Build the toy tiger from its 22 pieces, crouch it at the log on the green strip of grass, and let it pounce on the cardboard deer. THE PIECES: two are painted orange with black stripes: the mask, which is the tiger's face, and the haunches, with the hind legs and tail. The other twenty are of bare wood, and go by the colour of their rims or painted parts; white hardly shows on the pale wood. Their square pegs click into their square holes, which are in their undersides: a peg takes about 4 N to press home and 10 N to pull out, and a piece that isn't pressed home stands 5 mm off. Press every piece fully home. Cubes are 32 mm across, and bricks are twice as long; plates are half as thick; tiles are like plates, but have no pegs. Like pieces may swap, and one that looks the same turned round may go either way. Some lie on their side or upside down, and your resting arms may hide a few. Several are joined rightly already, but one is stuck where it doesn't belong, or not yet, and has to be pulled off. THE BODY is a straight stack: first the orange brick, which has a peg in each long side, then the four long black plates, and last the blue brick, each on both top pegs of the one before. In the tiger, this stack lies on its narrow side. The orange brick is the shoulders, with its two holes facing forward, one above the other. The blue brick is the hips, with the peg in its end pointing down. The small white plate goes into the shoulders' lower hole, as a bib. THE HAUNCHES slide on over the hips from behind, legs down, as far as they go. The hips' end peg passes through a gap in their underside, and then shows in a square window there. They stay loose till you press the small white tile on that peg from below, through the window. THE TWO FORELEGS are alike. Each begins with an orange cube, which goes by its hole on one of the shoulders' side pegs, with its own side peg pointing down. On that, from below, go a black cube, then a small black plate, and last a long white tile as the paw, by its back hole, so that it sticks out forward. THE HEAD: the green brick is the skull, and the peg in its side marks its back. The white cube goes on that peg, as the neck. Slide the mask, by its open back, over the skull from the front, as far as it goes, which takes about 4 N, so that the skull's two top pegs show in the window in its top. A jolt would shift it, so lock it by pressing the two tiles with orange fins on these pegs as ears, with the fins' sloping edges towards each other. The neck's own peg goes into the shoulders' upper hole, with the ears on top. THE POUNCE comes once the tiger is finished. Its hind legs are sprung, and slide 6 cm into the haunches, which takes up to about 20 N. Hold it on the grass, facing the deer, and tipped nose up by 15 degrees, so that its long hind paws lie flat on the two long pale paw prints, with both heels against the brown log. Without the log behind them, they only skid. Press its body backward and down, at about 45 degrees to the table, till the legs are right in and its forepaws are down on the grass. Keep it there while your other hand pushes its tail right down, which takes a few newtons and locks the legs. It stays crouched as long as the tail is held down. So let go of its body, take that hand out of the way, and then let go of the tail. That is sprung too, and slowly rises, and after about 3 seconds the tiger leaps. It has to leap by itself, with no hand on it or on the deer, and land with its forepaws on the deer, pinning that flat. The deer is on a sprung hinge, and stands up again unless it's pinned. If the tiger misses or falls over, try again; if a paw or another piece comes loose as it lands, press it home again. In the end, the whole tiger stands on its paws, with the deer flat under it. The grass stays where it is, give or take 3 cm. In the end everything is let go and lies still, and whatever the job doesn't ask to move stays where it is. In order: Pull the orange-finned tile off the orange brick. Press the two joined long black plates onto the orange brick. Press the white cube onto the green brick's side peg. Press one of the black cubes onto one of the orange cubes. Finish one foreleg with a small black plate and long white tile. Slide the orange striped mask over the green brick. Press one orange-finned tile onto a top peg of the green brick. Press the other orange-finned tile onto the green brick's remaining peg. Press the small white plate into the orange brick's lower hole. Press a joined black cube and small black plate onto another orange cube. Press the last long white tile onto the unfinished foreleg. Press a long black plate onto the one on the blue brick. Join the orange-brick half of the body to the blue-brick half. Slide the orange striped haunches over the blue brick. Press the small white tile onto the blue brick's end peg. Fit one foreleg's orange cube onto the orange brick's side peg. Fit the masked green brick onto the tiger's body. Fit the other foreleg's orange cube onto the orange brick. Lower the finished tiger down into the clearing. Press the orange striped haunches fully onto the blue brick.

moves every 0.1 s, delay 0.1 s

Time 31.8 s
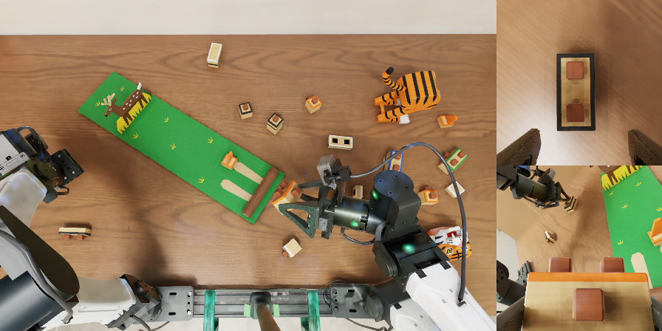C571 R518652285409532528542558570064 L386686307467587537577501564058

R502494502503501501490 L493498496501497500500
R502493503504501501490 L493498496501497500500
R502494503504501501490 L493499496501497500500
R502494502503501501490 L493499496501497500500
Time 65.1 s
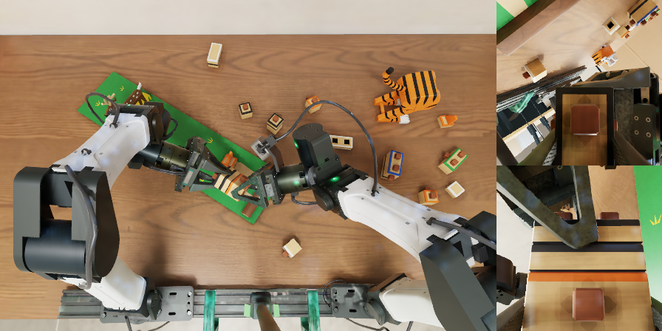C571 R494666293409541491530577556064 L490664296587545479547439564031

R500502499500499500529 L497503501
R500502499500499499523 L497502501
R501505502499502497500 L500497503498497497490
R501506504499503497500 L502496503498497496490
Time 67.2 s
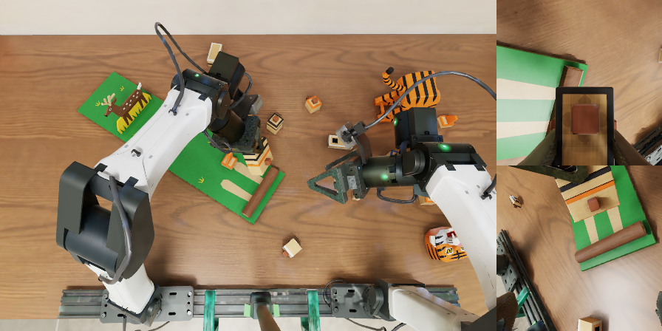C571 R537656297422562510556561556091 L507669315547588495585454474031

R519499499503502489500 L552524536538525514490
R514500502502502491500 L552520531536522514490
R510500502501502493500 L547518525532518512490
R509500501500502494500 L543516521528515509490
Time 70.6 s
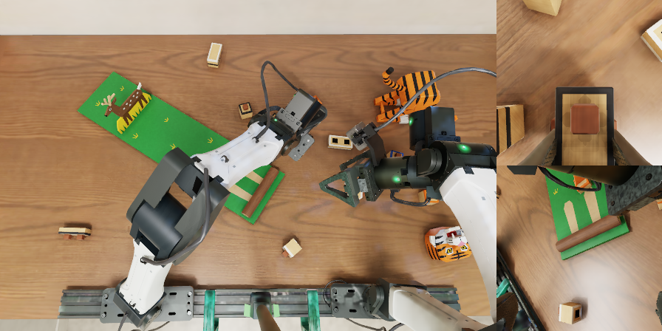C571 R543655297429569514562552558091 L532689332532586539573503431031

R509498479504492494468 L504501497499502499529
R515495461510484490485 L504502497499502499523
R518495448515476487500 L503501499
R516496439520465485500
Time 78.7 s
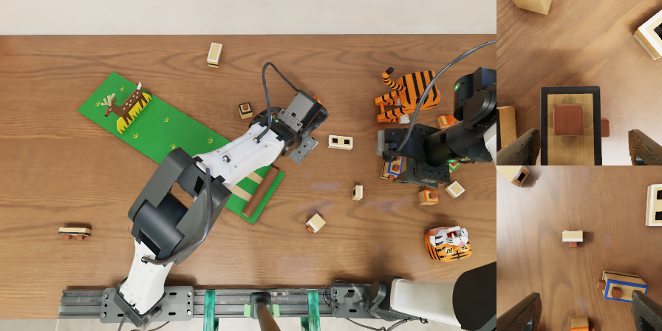C571 R576656302477597503511499599060 L533690331534587537571502430059

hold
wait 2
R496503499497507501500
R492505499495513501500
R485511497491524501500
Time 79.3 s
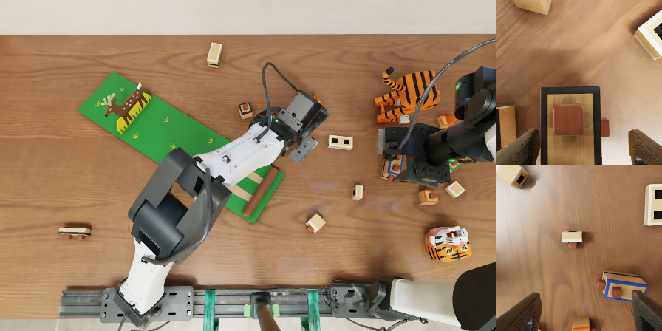C571 R576656302477597503515500599060 L533690331534587537571502430059

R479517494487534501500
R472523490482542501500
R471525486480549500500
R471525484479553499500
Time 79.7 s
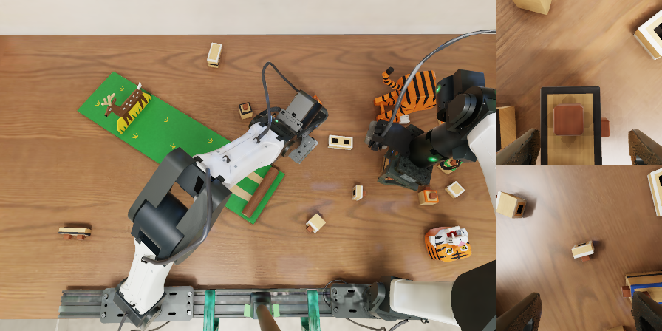C571 R570660302476597499545511589060 L533690331534587537571502430059

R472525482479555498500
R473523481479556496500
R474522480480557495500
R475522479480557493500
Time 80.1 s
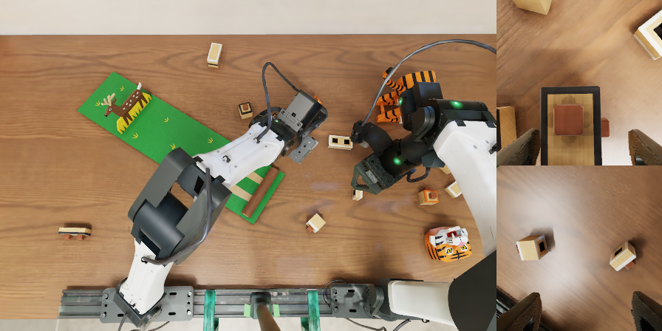C571 R562667298476597491582525551060 L533690331534587537571502430059

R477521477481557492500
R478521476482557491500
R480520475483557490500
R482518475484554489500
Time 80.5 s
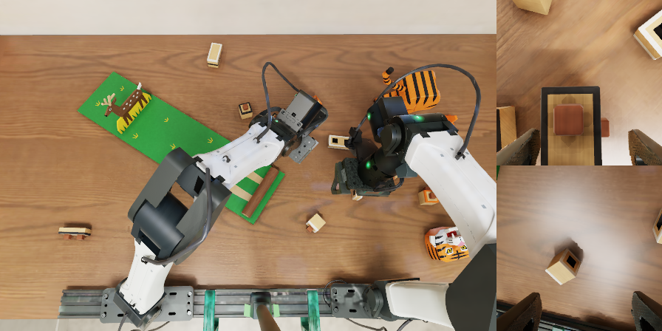C571 R554676292477596484597521489060 L533690331534587537571502430059

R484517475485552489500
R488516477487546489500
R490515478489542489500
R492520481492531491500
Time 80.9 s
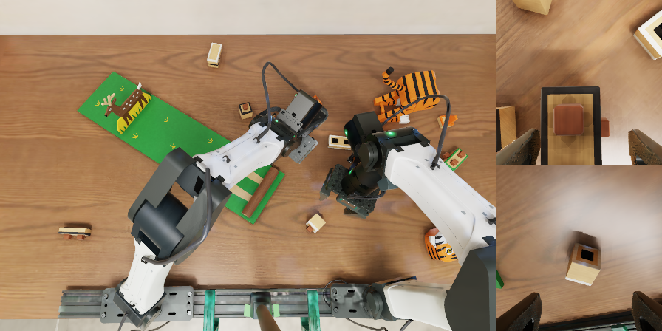C571 R550680286479596480585508448060 L533690331534587537571502430059

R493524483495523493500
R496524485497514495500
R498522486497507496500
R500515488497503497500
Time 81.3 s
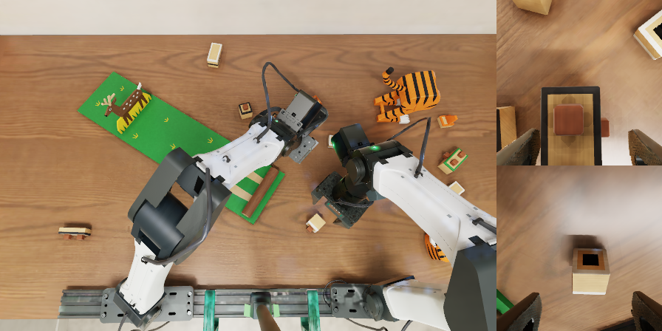C571 R547687283479596481570502429060 L533690331534587537571502430059

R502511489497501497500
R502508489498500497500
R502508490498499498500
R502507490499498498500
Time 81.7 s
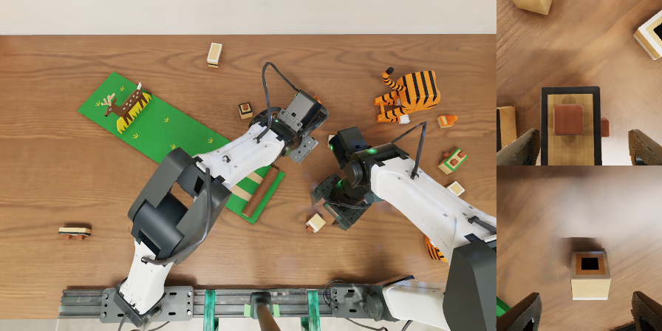C571 R547688282479596481568500427060 L533690331534587537571502430059

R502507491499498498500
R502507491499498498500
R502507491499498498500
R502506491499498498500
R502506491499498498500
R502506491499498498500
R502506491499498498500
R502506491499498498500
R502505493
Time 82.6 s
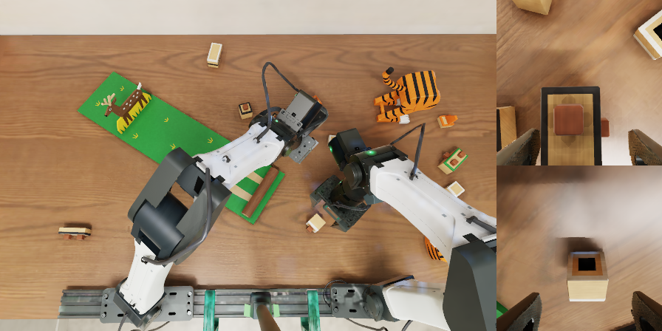C571 R547689281479596480569500427060 L533690331534587537571502430059

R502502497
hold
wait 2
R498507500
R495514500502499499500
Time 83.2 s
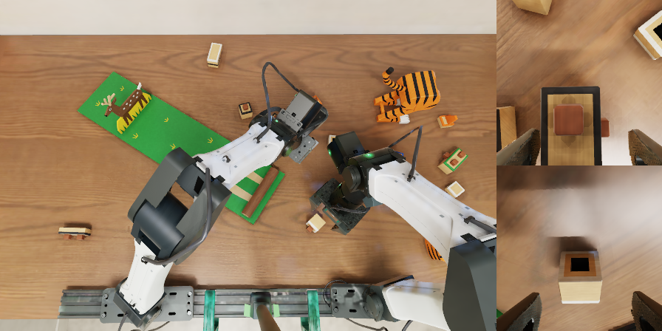C571 R546690280479596480570500428060 L533690331534587537571502430059

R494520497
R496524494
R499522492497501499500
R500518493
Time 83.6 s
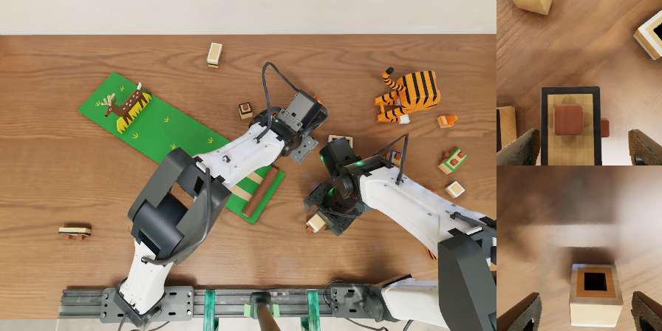C571 R544695280479596482571502429060 L533690331534587537571502430059

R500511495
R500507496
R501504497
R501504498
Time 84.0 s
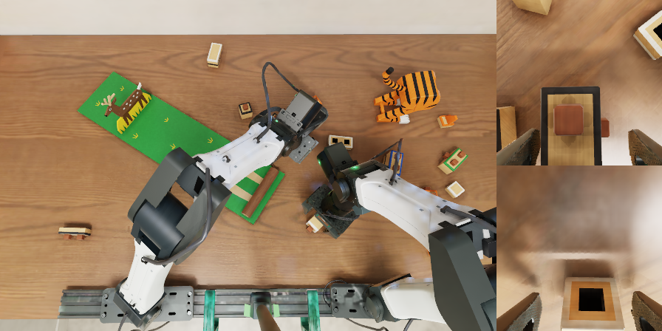C571 R544698279479596482570502429060 L533690331534587537571502430059

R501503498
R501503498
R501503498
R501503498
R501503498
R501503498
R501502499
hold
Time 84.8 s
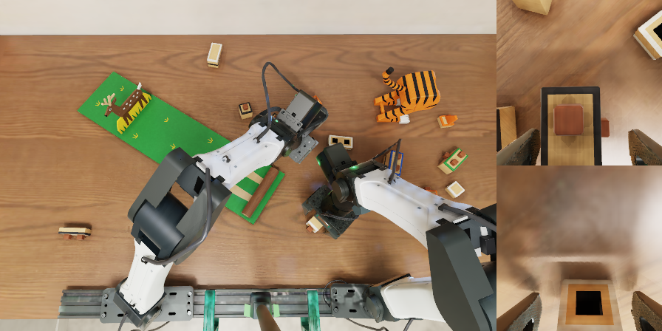C571 R544699279480596481570501429060 L533690331534587537571502430059

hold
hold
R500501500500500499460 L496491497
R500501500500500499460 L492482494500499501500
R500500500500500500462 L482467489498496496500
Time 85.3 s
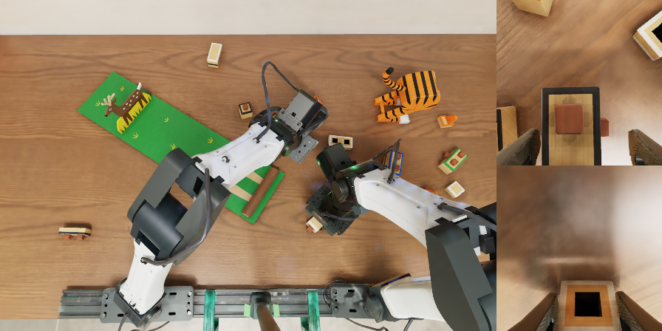C571 R544699279480596480570500429035 L533688331534586537571502430059

R500500500500500500470 L474457488496493490500
R500490500500500500470 L464454487489488478500
R500479500501500500470 L457455491484484467500
R491467515505503505490 L458460487480484462500
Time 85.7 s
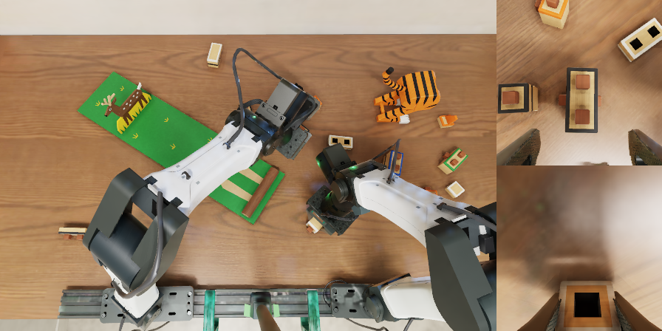C571 R545698277481596478570498429031 L525671328544581539575491435059

R479457537512507512490 L464463479478487461500
R467456559516512520490 L474469473478493464500
R461459566516515526490 L478472472480496467500
R461458569516516530490 L493487478483498475500
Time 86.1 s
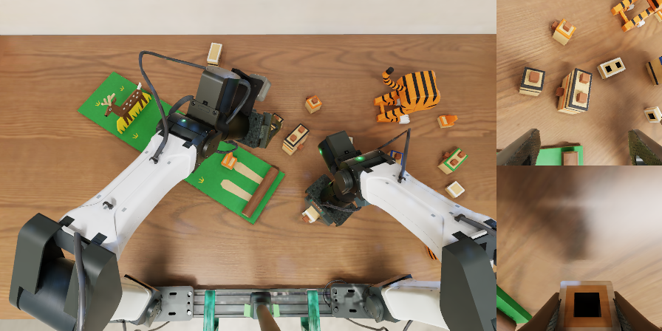C571 R539690286471595488565511425031 L511655325566564539573454450059

R462456567514515532490 L505500484485500481500
R467455560510512531490 L513513490487501489500
R471454554508510530490 L512521494488500495500
R477454547508507527490 L509522497490500498500
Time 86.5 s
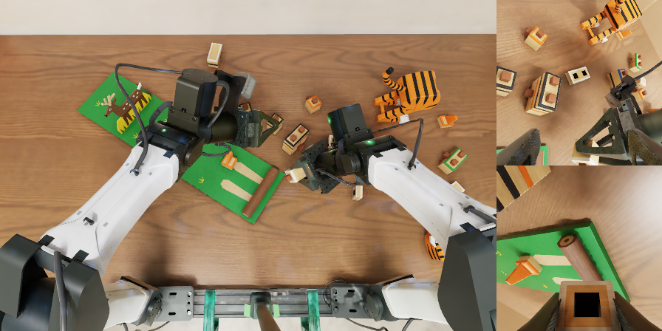C571 R527679310441580513543544421031 L511649323578551536563437454059

R481454541507505525490 L506524496491500500500
R485457534506503522490 L505524495491501501500
R488460530506501519490 L504523495492501501500
R492465523505500515490 L504523495492501501500
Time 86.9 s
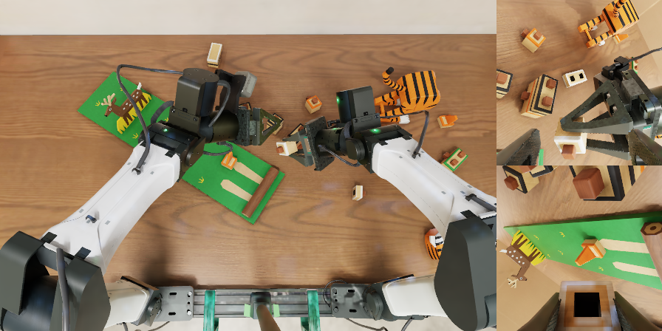C571 R522670320429567521530556423031 L512649323578551536563436455059

R494469520505500513490 L504523495492501501500
R497475515504500509490 L504523495492501501500
R498481511503500506490 L503523495493501501500
R500484509503499505490 L504523495493501501500
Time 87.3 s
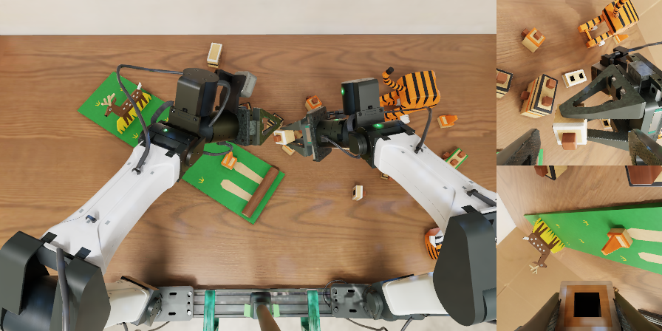C571 R520666323423559523523560424031 L512649323578551536562436456059

R500485509503499504490 L504523495493501501500
R500485509503499503490 L503523495492501501500
R500485510504500503490 L503523495492501501500
R500484510504500503490 L503523495492501502500
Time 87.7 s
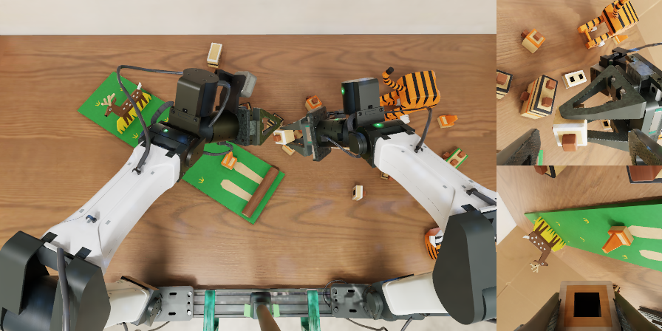C571 R520666323422559523523560424031 L512649323578550537562436456059

R501485509504500503490 L503523495492501502500
R501485509504500503490 L503523495493501502500
R501485509504499503490 L503523495493501501500
R501485509504499503490 L503523495493501501500
R500485509504499503490 L503523495492501502500
R501485509504500503490 L503522495492501502500
R501485509504500503490 L504522495493501502500
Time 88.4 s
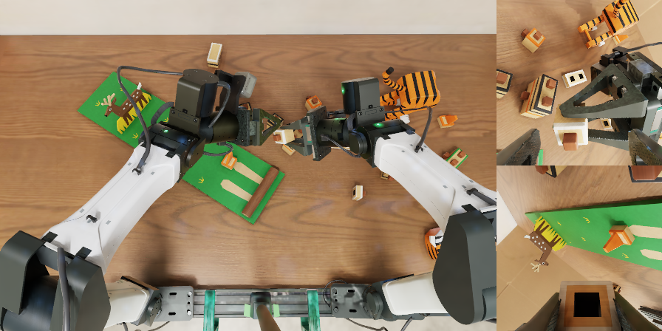C571 R520665324422558523523560423031 L512649323578551536562436456059

R501486509504500503490 L504521496493501501500
R501486509504499503490 L504521496493501501500
R501486508504499502490 L503521496493501501500
R501486508504499502490 L503521496493501501500
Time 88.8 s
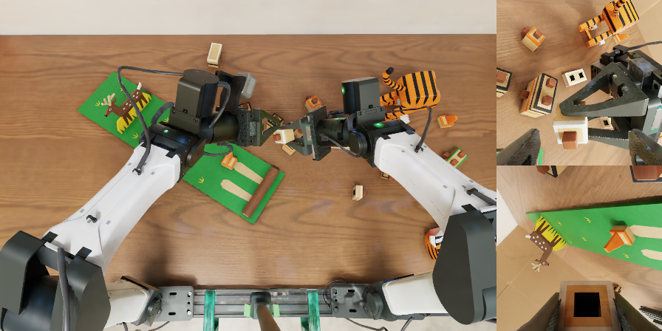C571 R520665324422558523522560423031 L512650323578551536562435456059

R501486508504500502490 L503521496493501501500
R501486509504500502490 L503521496493501501500
R501486508504499502490 L503521496493501501500
R501486508504500502490 L503518496494501501500
R501486509504500502490 L502512497496501501500
R501486508504499502490 L502505498
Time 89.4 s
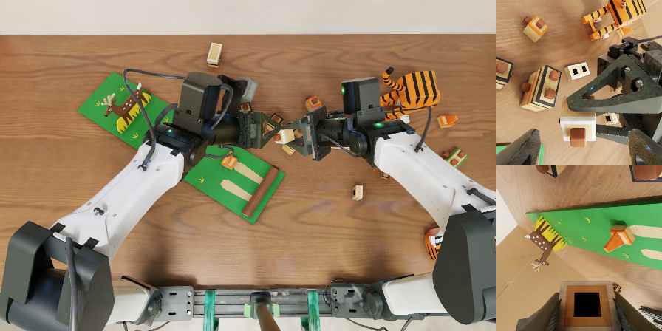C571 R520665324422558523522560423031 L512654322578553533563434459059

R501486508504499502490 L501503499
R501486509504500502490 L501503499
R501486509504500502490 L501503499
R501486509504500502490 L501503499
R501486509504499502490 L501503499
R501486509504499502490 L501503499
R501488507503499502490
